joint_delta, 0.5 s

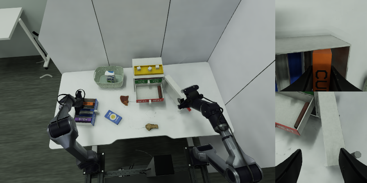R joints 7 59 -44 13 39 -21, 280 -235 232, 63 24 -74, 36 -93 0, 51. L joints 17 104 -58 -19 32 -49, 372 395 62, 36 -5 -93, 93 -11 36, 20. Camera -99 32 1038, 48 -1 -88, -7 -100 -2

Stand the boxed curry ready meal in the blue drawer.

R500500500500500500499 L440634250677794298480
